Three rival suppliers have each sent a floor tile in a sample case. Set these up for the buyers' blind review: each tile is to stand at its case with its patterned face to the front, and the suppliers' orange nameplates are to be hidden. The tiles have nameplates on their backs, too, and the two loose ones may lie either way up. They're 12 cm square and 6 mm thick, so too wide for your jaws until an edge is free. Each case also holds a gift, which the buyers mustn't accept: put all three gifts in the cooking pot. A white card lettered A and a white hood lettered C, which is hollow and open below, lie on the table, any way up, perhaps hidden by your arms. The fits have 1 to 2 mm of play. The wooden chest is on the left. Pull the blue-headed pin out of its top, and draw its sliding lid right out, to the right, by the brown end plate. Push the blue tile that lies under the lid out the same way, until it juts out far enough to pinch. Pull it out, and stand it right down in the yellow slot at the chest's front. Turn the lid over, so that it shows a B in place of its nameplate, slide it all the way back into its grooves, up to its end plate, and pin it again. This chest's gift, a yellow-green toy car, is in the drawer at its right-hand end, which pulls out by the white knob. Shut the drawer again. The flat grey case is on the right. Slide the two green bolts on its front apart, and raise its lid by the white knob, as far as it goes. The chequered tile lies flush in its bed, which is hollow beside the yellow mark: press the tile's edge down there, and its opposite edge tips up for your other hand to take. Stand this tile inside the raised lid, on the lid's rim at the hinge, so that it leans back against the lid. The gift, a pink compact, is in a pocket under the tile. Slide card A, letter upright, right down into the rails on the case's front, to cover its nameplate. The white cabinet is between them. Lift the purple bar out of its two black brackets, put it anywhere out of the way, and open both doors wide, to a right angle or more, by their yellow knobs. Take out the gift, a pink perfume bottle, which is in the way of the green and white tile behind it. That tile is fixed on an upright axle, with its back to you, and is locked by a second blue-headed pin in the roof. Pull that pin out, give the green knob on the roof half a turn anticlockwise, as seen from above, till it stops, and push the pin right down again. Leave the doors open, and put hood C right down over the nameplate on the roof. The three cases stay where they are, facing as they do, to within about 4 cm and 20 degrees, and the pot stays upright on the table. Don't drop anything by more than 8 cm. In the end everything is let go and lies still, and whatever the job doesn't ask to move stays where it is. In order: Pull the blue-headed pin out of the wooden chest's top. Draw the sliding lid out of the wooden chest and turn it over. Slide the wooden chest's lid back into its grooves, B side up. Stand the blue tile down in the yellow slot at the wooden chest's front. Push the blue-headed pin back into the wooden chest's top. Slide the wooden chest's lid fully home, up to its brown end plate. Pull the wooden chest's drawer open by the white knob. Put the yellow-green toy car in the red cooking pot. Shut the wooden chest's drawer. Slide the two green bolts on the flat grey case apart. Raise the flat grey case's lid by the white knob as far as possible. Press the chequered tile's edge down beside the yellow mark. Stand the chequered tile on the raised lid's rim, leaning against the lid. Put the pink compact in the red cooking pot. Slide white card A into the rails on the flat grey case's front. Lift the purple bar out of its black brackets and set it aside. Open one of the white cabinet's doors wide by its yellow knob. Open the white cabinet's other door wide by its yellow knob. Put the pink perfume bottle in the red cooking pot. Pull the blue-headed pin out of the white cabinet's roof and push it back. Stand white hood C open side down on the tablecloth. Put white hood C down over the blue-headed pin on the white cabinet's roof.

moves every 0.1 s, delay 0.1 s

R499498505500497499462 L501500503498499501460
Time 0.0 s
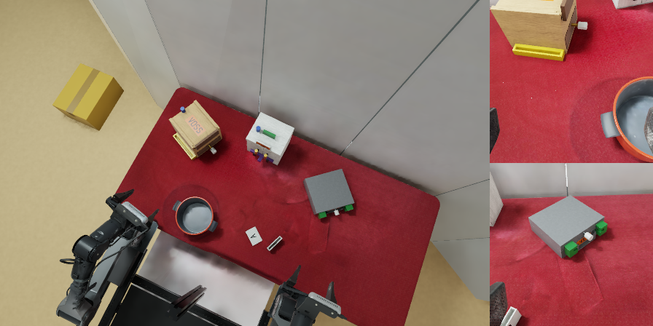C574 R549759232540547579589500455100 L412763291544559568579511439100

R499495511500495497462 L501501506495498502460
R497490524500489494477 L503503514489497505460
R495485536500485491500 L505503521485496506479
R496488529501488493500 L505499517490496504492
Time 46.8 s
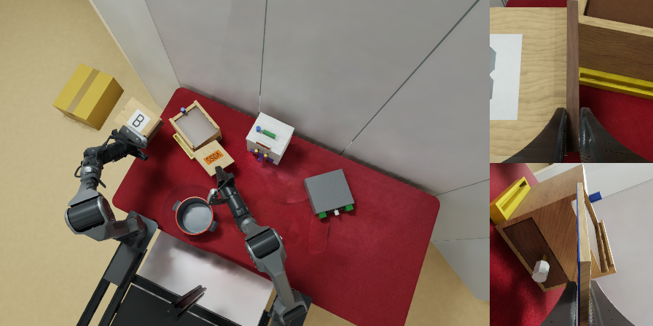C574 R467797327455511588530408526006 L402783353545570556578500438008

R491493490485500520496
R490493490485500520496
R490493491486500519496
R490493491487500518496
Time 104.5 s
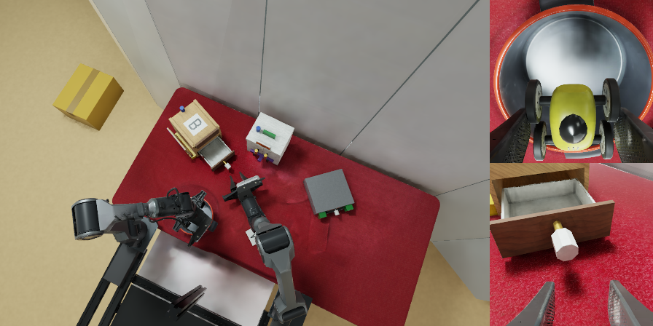C574 R485815325463537585592500540034 L447796283499600501441500419056

L499500498
L499500498
L499500498
L499500498
L499500498
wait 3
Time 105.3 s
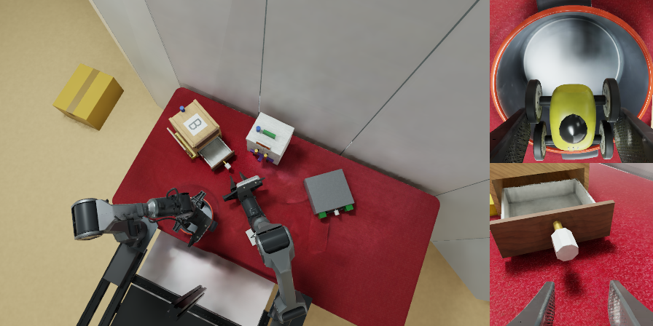C574 R485815325463537585592500540034 L447796283499600500442500419056

hold
R497500504500500500466 L500506500
R494501508500500500466 L500512500
R488501516501500500482 L500525500
R483501523 L500536500
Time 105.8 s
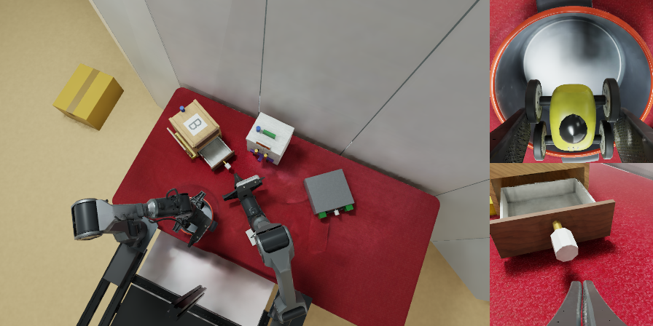C574 R485816326463537585592499540000 L447798283500600500442500419056

R477500529 L499542500
R473499533 L500542500
R471498535 L500535500
R471497535 L500528500
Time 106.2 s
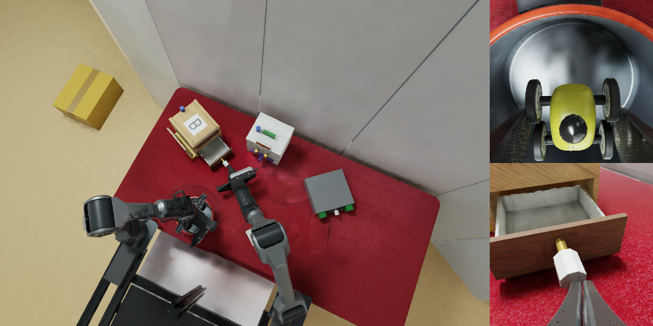C574 R478816335463536585592500540000 L446810283500600500442500418056

R479497524 L500518500
R480497522 L499512500
R479497524 L498510499
R479496523 L498508499
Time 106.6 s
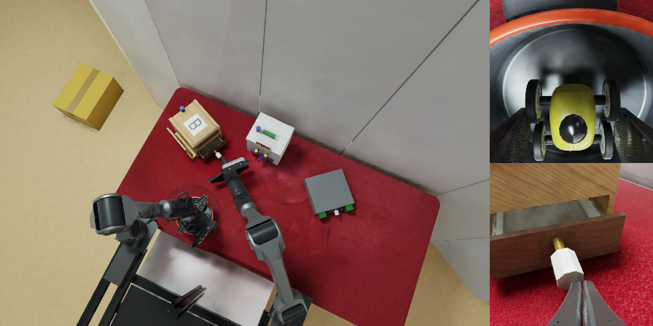C574 R471817344463537585592499540000 L447815283501600500442501418056

R482496518 L497506500
R487496512 L497504500500501502516
R490496509 L497503500500501502516
R492496505 L497503500500500502511
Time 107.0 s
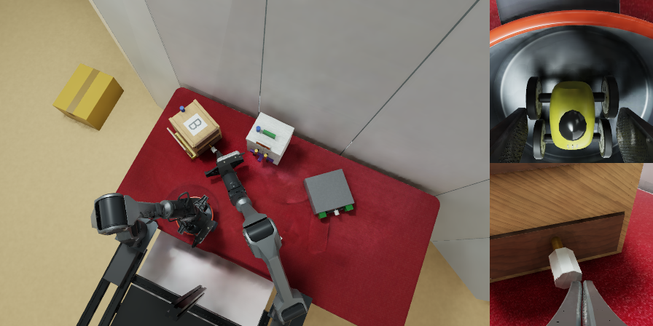C574 R467817350464537585592499539000 L447816282501600500442501419065

R493496503 L497503500
R498495498 L497499500
R502495492 L497494500
R513492484500500499540 L498483500
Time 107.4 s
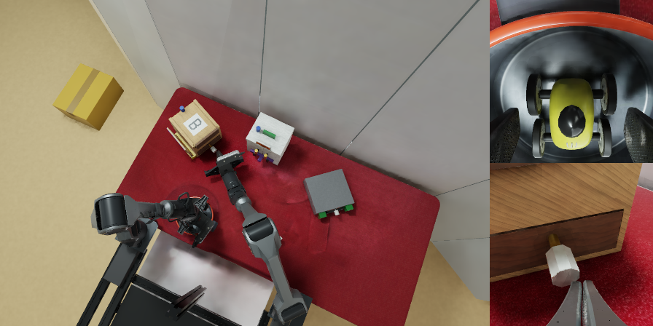C574 R467818350464539585592499539000 L447816282501600500442501418071

R522486478499500499540 L499473501
R518481485501500500540 L499477501
R524474491500501499523 L498479501
R529471492498501498509 L497479501
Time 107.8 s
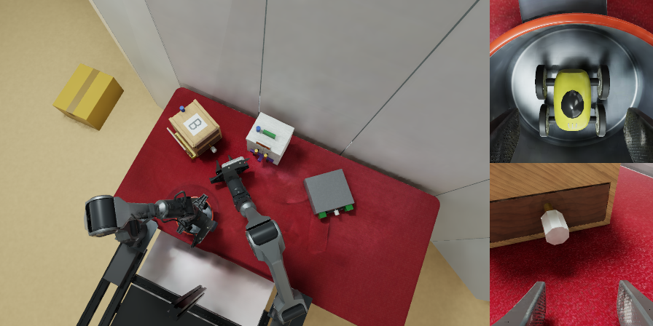C574 R473818342465542584592498539050 L447809282501600500442501418071

R532471490496501497500 L498477501
R534473489494502496500 L498481501
R535475487493502495500 L497485501
R536476485492502494500 L497488501
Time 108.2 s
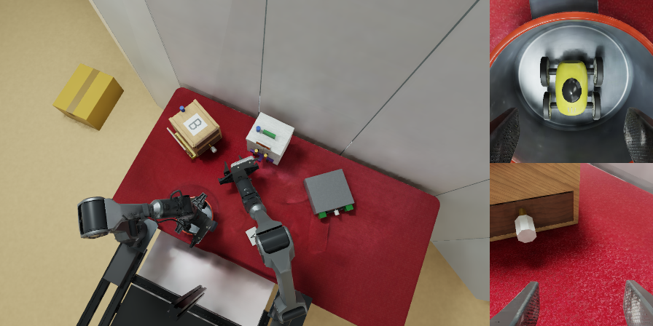C574 R484810339468548582593497538055 L447803282501600500442501418071

R526482490494502496500 L498492501
R526484488495502496500 L499495501
R529484484494503495500 L499497501
R534482480493503494500 L499497501
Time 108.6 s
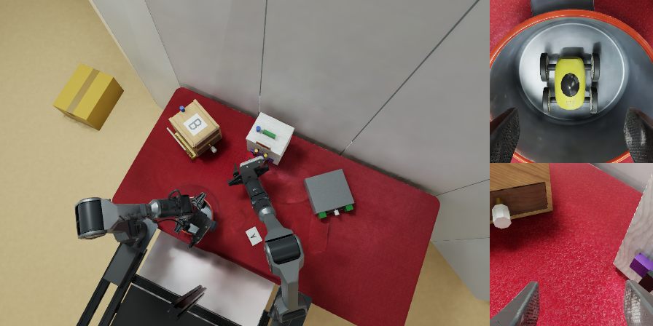C574 R494805335473555579593494536055 L447801282501600500442501418071

R526484487495502496500 L499497502
R526485485496503496500 L499498502
R529485481495503495500 L499498502
R534484477494504494500 L499498502
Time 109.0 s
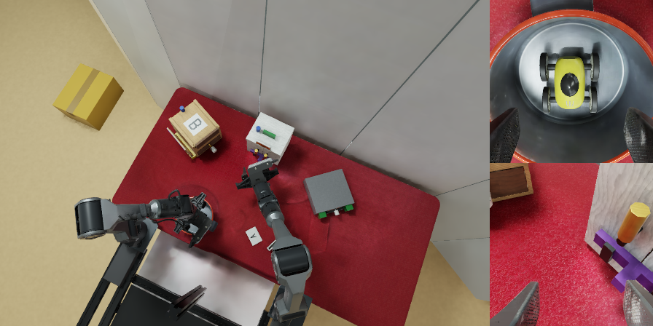C574 R503801329478562576594492534055 L447801282501600500442501418071

R526487484495503496500 L499498502
R525488482495504496500 L499498502
R528488478495504495500 L499498502
R533487473494505493500 L499498501
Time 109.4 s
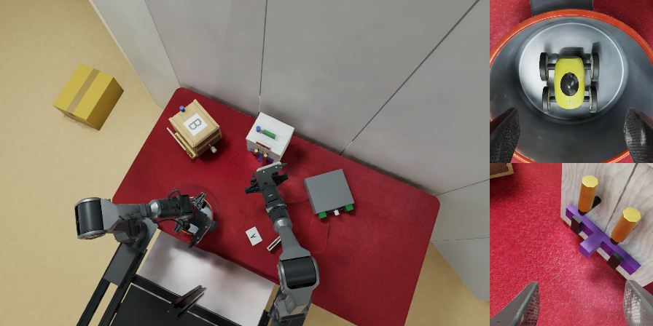C574 R512798323484567572595489531055 L447801282500600500442500418071

R525489481496504495500 L500499501
R524490479495503495500
R527490476495504494500
R532489471494505493500
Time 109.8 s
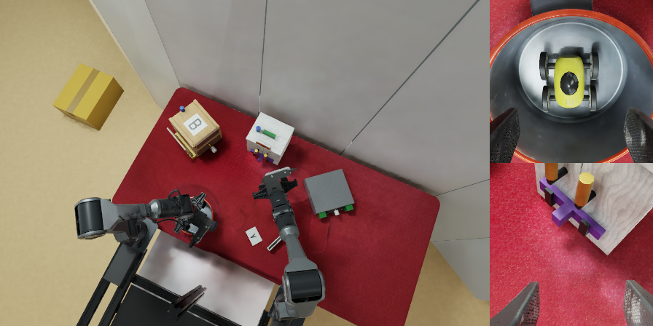C574 R521796316492572569595486527055 L447801282500600500442500418071

R524491478496504495500
R524492477495504495500
R527492474495505494500
R532492469494506494500
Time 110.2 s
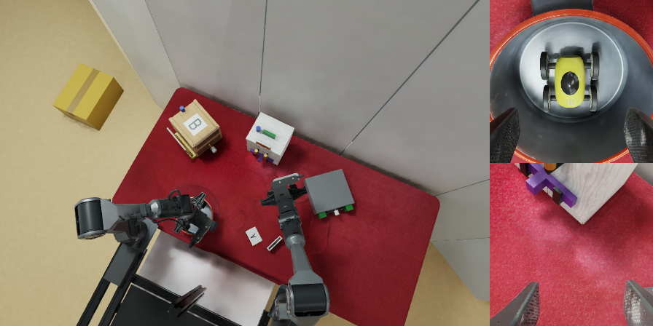C574 R530793308499576565595481523055 L447800282500600500442500418071

R523493478495505495500
R525497480494505496500
R530500480493505495500
R536502477492506494500
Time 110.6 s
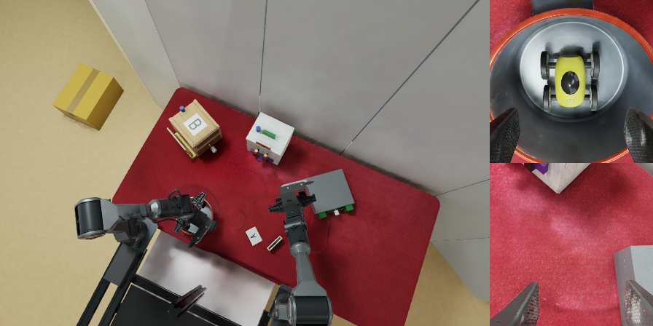C574 R539793301507580560595477520055 L447800282500600500442500418071

R538506478490505496500
R538509480489505498500
R538511482488504500500
R526507489492502501500
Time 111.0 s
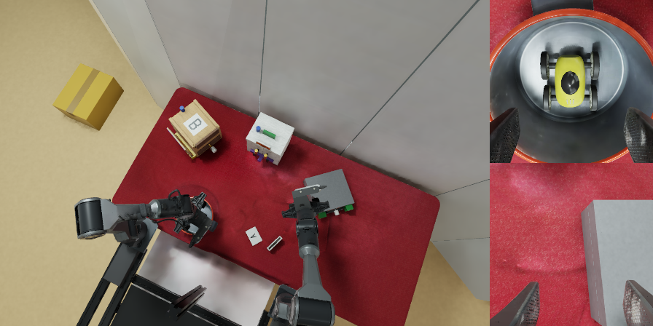C574 R552795294515585550595474517055 L447800282500600500442500418071

R525509489492501502500
R528511486491500504500
R533513484489500505500
R523510488492500505500
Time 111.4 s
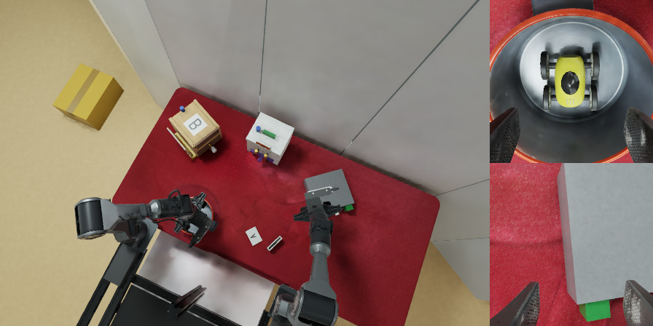C574 R562799290514590541596477518055 L447800282500600500442500418071

R522509488494499507500
R526509486495498509500
R528509484496497511500
R517505490498497508500
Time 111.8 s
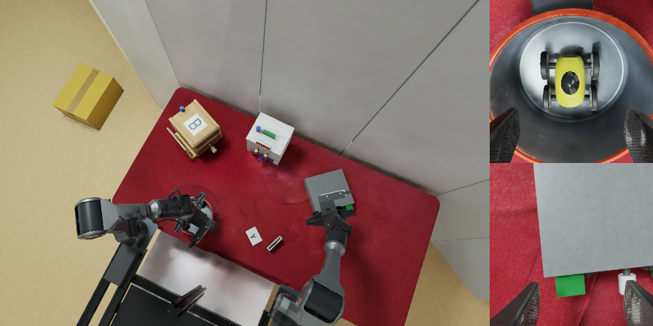C574 R572803284507594533597485519055 L447800282500600500442500418071

R514502494501496508500
R514501496503496508500
R515500496504496508500
R512499497504497507500
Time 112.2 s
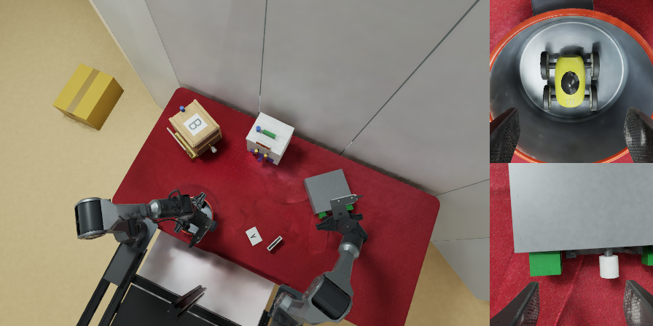C574 R579805281499594534597493522055 L447800282500600500442500418071

R509498498503497506500
R505498500503497505500
R504497501503498504500
R504497502503498504500
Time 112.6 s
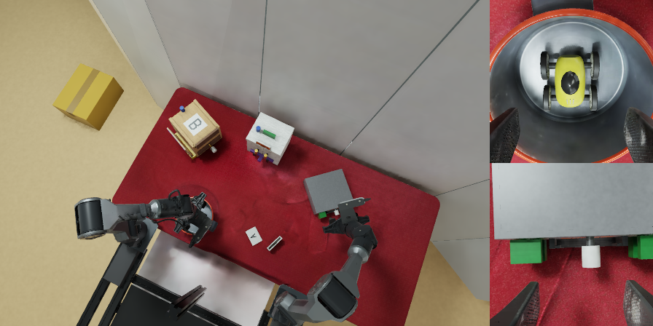C574 R583806279494593536597497524055 L447800282500600500442500418071

R505496502504498504500
R505496501504498503500
R504496502504498503500
R501496503503499503500
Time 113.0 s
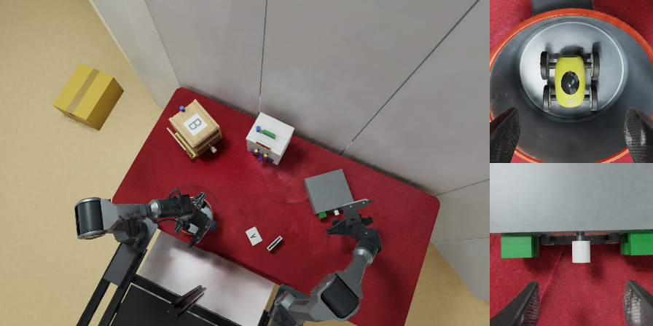C574 R585806279492592539597498525055 L447800282500600500442500418071

R499496504502499503500
R497496504
R497497503
R497497503
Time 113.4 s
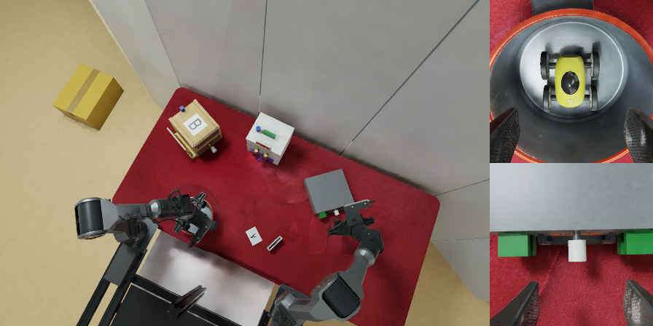C574 R586805279491591540597498525055 L447800282500600500442500418071

R497497503
R497497503
R497497503
R497497503
R498497503
R499498502
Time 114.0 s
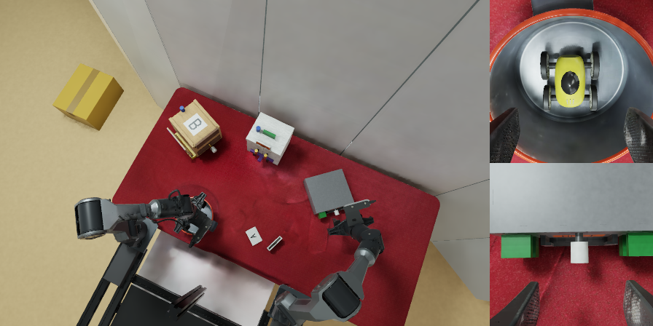C574 R586805279490591540597499525055 L447800282500600500442500418071

hold
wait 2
R499507505
R499515509
R498522513
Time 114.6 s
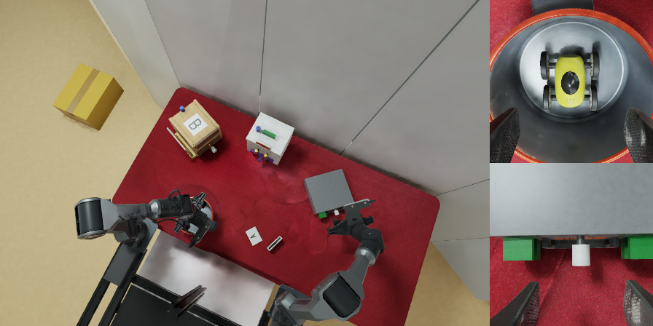C574 R585806280488591540597501526055 L447800282500600500442500418071

R499524514
R498521513
R498516510
R498512507
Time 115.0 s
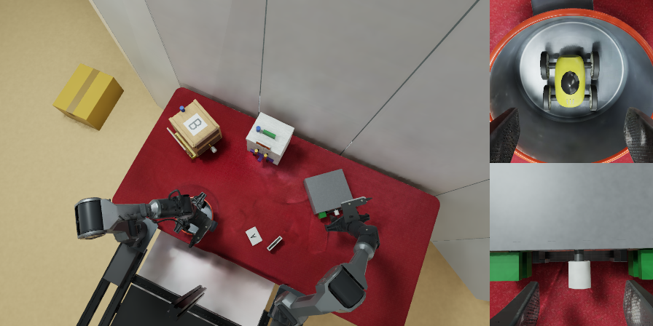C574 R585813283488591540597501525055 L447800282500600500442500418071

R498507504
R498504503
R498502502501499499540
R498502501501499499540
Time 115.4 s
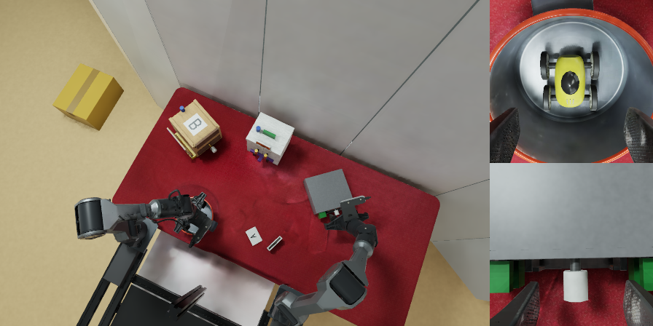C574 R585815284489591541597501525063 L447800282500600500442500418071

R498501501500500499530
R498502500500500499511
R497502500
R498502500
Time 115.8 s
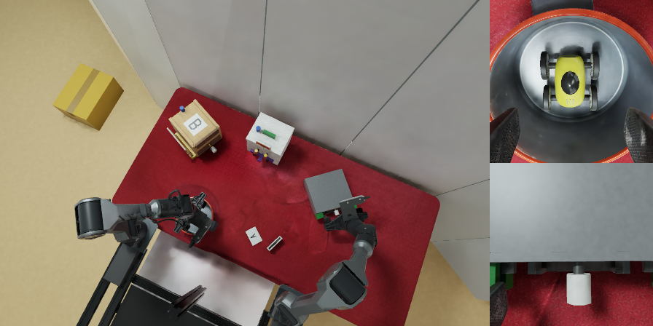C574 R585815285488590541597500526099 L447800282500600500442500418071

R498502500
R499502500
R499501499
R498501500
R498501500
R499502499
R499501500499500499460
R499501500499500499460
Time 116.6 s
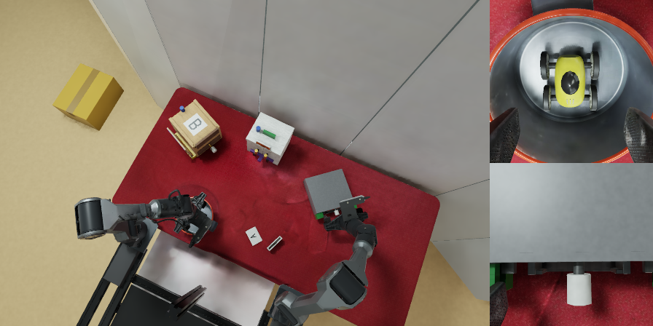C574 R585815285489590542597500526092 L447800282500600500442500418071

R498501500500501499460
R498501500500500499470
R498502499499500499483
R498501500499500499495
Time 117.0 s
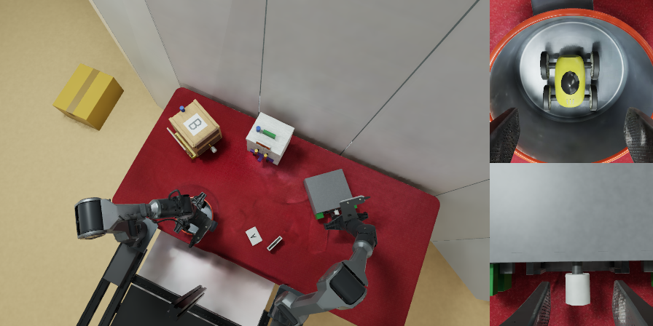C574 R585815285489590542597500525038 L447800282500600500442500418071

R498501500
R498501500
R498501499
R498501499
R498501499
R499496497
R499491495
R500487493
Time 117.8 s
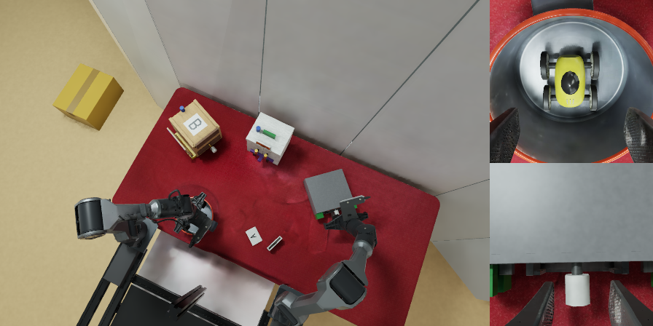C574 R585815285489590542597500525035 L447800282500600500442500418071

R500483491
R499488493
R499492494
R499496496
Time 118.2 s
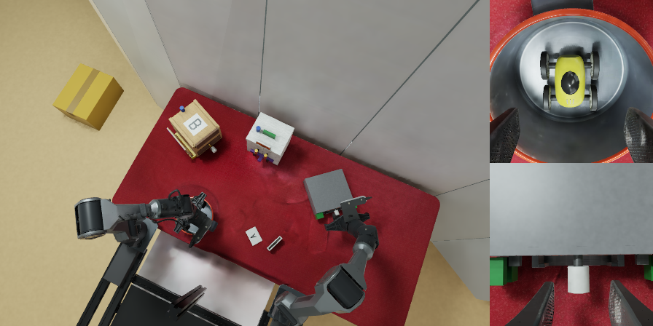C574 R585812284490590541597499526035 L447800282500600500442500418071

R499497497
R499497497
R499497497
R499497497
R500497497
R500498498
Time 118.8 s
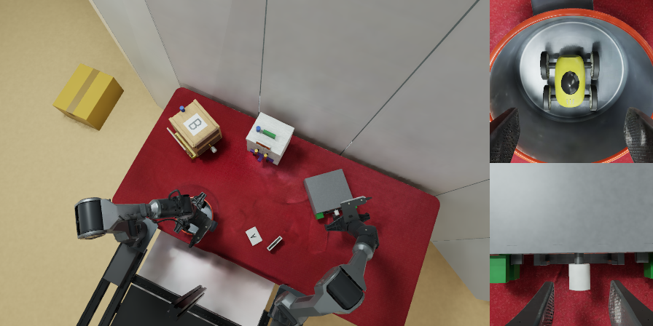C574 R585811283490590541597499526035 L447800282500600500442500418071

hold
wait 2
R499502502502500501500
R498504504
R497509508505499501500
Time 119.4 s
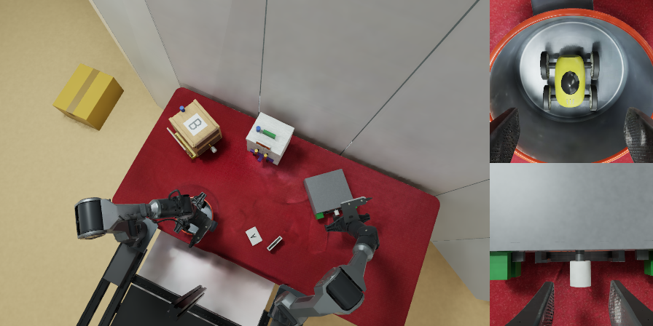C574 R585811283490590541597499526035 L447800282500600500442500418071

R497513512507500501500
R498514512506500501500
R500513510505501501500
R502509506503501500500
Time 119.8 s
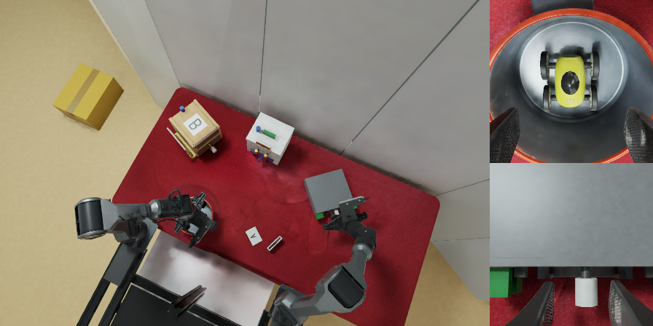C574 R583813286488587547596499527035 L447800282500600500442500418071

R501507503
R501506502500501500474
R501506501500501500474
R501506501500501500488
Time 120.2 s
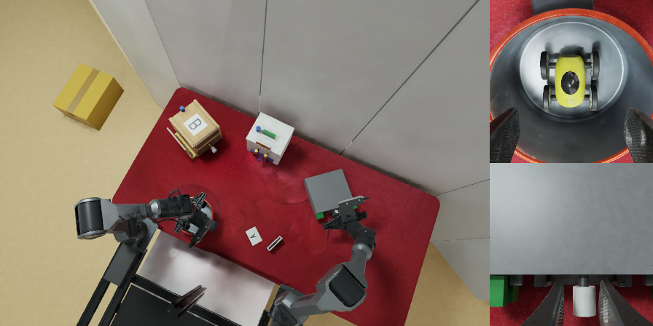C574 R583813287488586549596498526018 L447800282500600500442500418071

R501506501500500500495
R501506501500500500495
R500506501500500500495
R500500502498500500504
R499495503496500500500
R499483506493501499500
R499473507491500498500
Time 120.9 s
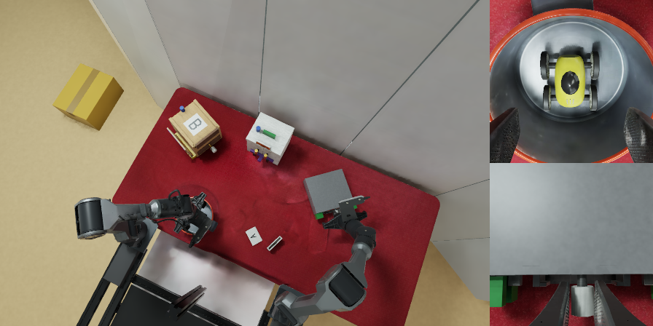C574 R583813287488588547597499525015 L447800282500600500442500418071

R498465511490500497500
R497460513490500496500
R495456518491501496500
R495454522492501496500
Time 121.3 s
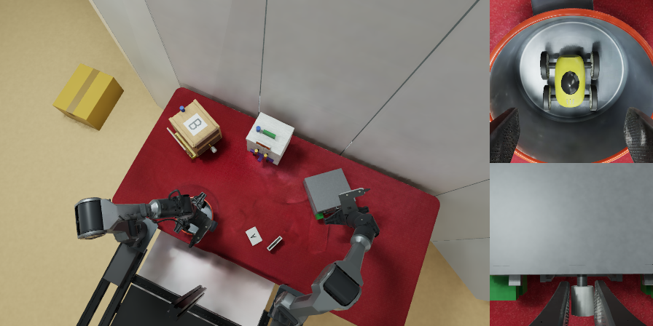C574 R583806288491594533596500526015 L447800282500600500442500418071

R494455526492501496500
R494456529493501496500
R495465527495501497500
R496474523497501497500
